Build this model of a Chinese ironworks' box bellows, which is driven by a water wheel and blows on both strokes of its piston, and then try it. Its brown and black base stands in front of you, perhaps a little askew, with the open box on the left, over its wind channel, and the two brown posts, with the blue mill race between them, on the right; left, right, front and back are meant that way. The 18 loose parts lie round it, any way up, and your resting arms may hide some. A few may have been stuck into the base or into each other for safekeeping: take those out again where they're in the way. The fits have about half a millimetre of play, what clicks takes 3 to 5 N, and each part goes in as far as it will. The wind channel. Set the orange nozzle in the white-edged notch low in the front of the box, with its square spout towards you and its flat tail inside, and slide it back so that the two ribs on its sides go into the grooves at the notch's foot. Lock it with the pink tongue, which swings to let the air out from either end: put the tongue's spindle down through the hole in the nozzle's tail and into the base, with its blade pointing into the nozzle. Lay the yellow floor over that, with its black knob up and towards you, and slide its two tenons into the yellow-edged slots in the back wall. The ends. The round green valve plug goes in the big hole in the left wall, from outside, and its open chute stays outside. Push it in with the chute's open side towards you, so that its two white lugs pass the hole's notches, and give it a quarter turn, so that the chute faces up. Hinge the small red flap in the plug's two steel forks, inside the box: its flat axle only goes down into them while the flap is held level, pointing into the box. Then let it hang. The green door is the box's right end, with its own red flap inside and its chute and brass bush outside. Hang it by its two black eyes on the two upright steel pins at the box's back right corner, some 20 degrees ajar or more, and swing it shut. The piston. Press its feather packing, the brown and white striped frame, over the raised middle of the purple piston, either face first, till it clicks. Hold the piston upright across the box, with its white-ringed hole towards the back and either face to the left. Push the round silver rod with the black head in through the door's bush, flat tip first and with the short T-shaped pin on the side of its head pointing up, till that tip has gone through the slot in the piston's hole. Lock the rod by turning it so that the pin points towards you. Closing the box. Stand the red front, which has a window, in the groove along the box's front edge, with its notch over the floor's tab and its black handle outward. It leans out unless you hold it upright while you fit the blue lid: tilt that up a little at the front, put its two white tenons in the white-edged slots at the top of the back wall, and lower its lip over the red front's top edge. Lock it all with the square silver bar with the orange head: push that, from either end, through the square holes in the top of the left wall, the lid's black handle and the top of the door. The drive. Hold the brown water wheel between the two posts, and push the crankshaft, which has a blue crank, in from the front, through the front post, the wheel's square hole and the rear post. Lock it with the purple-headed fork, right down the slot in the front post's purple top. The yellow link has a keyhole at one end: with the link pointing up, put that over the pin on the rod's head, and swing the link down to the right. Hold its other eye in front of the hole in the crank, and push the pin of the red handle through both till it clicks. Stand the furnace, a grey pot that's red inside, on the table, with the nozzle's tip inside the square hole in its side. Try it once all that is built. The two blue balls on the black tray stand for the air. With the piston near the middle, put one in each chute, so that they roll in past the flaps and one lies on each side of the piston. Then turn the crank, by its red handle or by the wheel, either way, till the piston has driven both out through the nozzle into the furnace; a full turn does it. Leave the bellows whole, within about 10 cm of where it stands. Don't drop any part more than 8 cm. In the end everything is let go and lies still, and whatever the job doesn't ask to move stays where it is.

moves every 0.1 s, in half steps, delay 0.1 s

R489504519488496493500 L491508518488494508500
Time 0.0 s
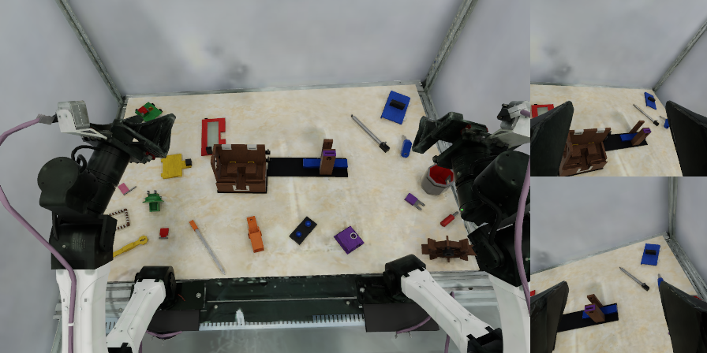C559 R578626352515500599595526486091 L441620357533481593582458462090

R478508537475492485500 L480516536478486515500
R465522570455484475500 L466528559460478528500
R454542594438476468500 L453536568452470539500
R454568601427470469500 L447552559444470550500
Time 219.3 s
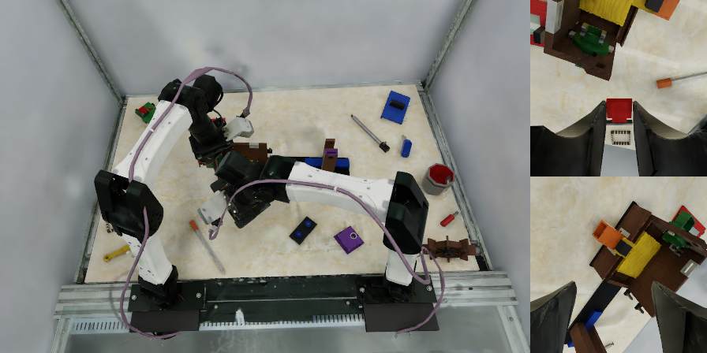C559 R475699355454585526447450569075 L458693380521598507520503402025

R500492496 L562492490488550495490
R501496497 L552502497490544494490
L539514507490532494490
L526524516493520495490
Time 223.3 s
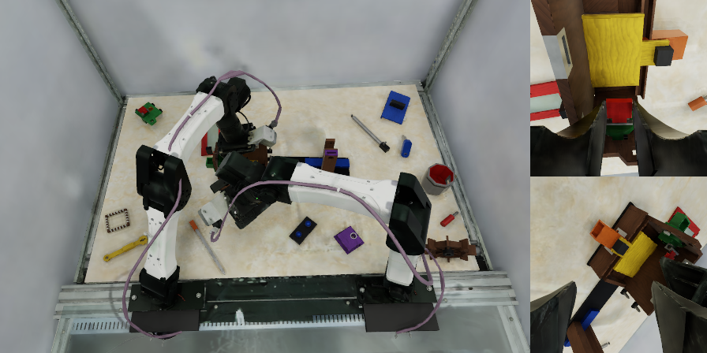C559 R475698354453584527447449567075 L470708389524597492493494400025

L502490504504498494490
L502490504504498494490
L500492504505498496490
L501490502505498496490
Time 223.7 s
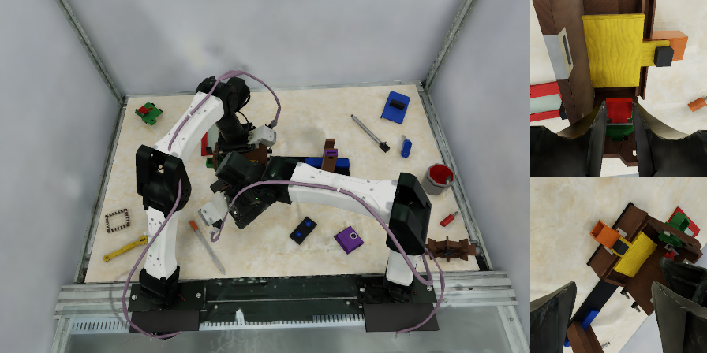C559 R475698354453584527447449567075 L470709389525597492493493400025

L501490502
L501490502
L501492502
L500494500
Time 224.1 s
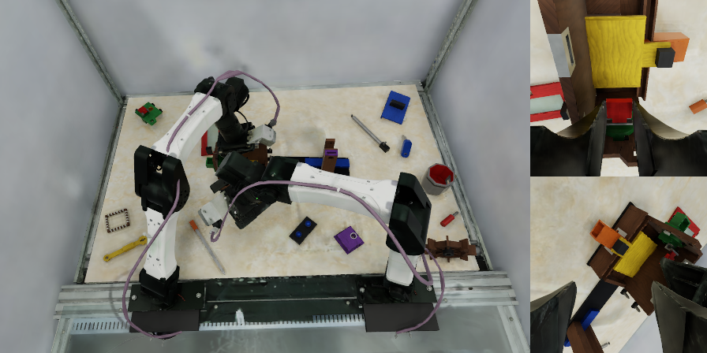C559 R475698354453584527447449567075 L470708390526596494493495400025

L499496498
L499498498
L497498499
hold
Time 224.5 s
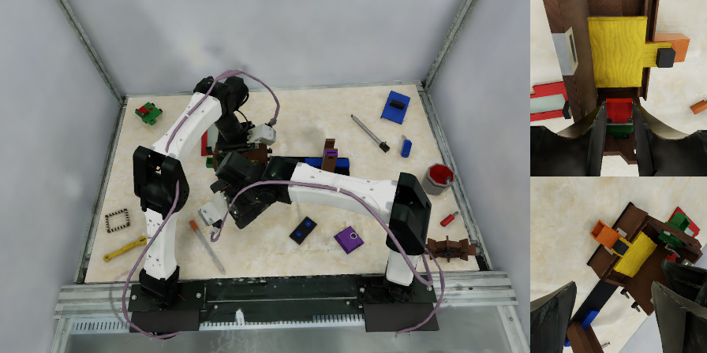C559 R475698354453584527447449567075 L470707390527596494493496400025

hold
L499502498
L498502501
hold
L498504501
L500508500
L500514500
L498516501
L498516501
L502514504
L502514504
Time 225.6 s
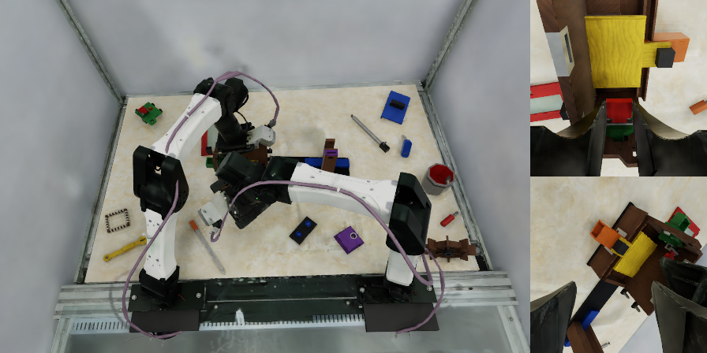C559 R475698354453584527447449567075 L470709389527596494493496400025

L502514504
L502516504
L502516504
L502516504
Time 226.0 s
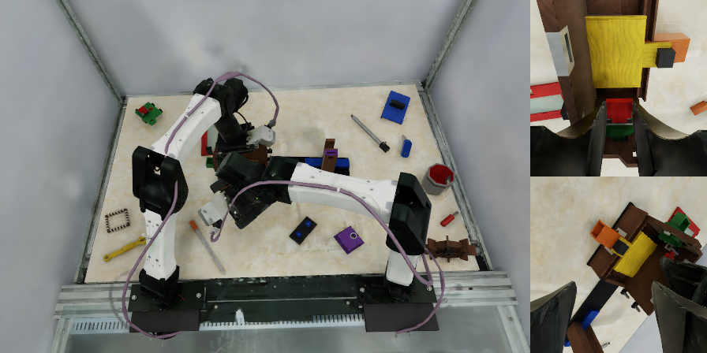C559 R475698354453584527447449567075 L470708389527596495493496400025

L502516504
L502516504
L502514504
L502514504
L502514504
L502514504
L501514502
L501514502
L502514504
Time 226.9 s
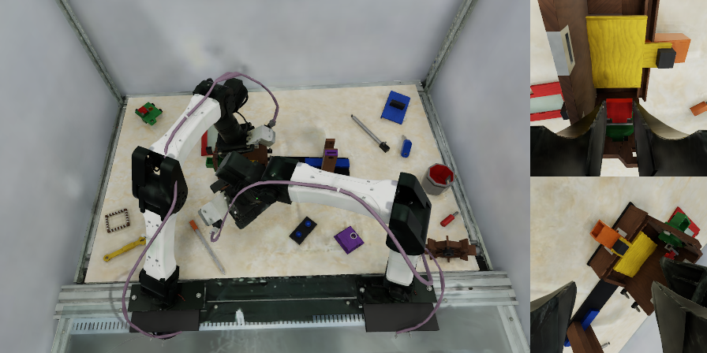C559 R475698354453584527447449567075 L470709389527596495494497400025

L501514502
L501514502
L501514502
L501514502
L501506502
L500498500
L501496502
L501494502
L501494502494502501490
L502494504492502502490
L501492502492502502490
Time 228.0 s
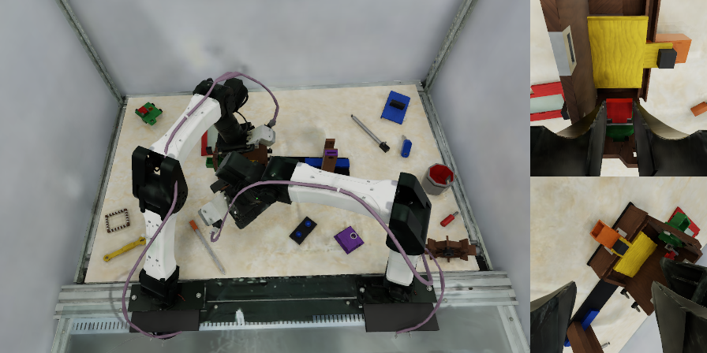C559 R475698354453584527447449567075 L470709390527596494494496400025

L502492499494504501490
L502490499
L502486499
L502486499497504499490
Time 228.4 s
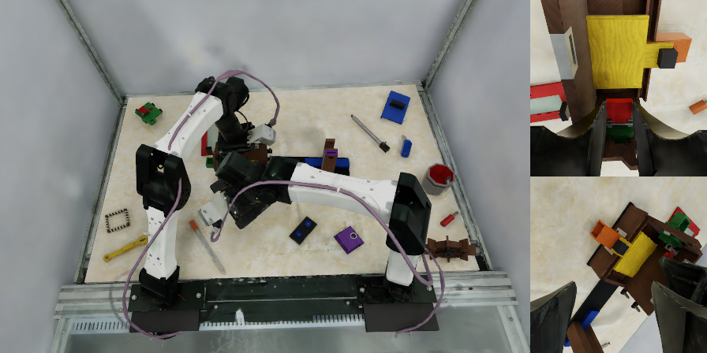C559 R475698354453584527447449567075 L469709390526596492494493400025

L503484501
L502488499
L502492499
L500498496
